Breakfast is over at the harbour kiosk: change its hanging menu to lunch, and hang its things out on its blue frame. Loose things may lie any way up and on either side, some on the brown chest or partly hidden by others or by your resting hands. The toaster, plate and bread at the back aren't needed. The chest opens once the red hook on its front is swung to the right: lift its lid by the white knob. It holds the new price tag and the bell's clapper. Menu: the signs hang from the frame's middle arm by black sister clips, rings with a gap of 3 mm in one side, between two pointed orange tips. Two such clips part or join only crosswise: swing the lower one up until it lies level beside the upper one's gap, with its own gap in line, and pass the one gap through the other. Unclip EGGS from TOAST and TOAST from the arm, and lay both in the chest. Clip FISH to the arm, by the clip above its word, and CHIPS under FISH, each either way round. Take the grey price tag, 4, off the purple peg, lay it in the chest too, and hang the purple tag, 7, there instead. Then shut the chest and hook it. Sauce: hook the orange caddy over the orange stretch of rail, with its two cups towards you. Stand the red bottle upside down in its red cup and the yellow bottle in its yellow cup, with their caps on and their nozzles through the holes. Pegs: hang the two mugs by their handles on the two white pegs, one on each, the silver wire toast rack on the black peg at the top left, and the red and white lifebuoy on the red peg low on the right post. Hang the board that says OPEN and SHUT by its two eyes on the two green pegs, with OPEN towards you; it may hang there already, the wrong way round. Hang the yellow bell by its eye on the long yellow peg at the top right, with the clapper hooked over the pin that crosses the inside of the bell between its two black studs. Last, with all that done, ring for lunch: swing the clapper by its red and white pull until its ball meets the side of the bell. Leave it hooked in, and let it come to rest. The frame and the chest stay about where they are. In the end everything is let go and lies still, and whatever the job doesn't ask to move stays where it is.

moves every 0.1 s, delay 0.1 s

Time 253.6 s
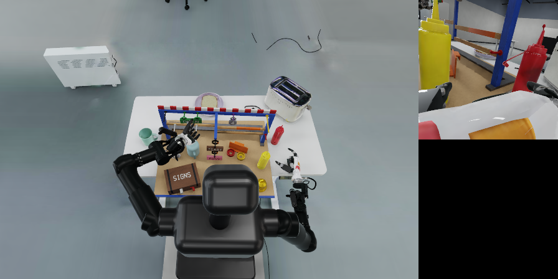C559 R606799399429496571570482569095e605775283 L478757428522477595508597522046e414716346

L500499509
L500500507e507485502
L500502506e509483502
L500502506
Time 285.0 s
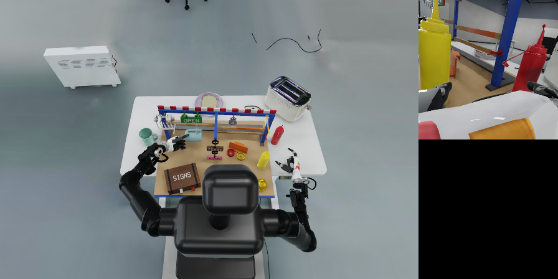C559 R606799399429496571570482569095e605775283 L469793428584471546505588548073e411747338

L494505501
L494506500
L495504500
L498503499
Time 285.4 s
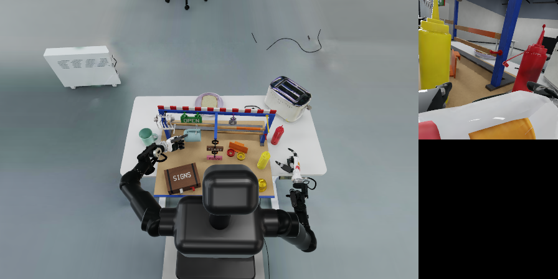C559 R606799399429496571570482569095e605775283 L466794428584471546505588548073e411747338

L500502499
hold
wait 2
L500501500500501501526
L500501500500501501526
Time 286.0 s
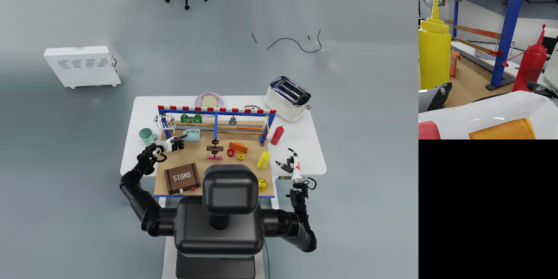C559 R606799399429496571570482569095e605775283 L466795428584471546505588548073e411747338

L500500500500500500515
hold
hold
hold
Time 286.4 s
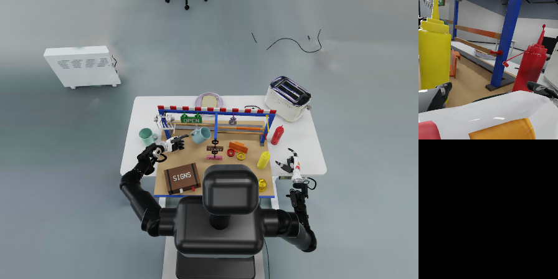C559 R606799399429496571570482569095e605775283 L467795428584471545505588548088e411747338

hold
hold
hold
hold
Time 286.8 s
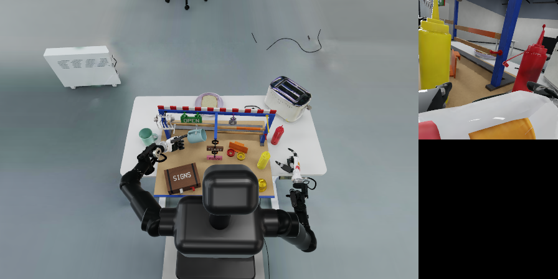C559 R606799399429496571570482569095e605775283 L466795428584471545505588548088e411747338

hold
hold
hold
hold
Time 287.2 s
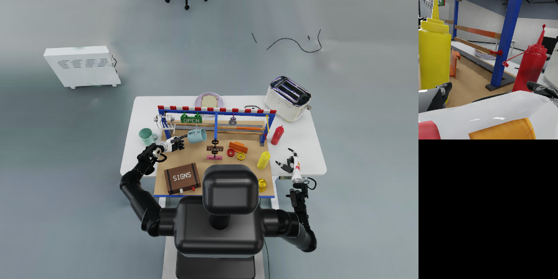C559 R606799399429496571570482569095e605775283 L466795428584471545505588548088e411747338

hold
hold
hold
hold
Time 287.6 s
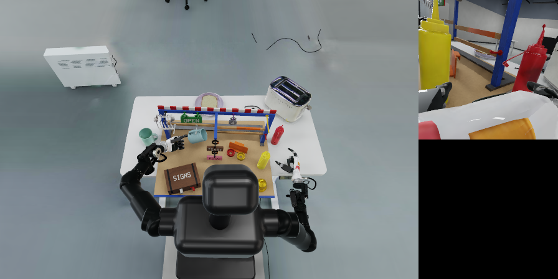C559 R606799399429496571570482569095e605775283 L466795428584471545505588548088e410747337

L488504494
L477508488
L471505487501500506500
L473498488502501511500
L473492491504501514500
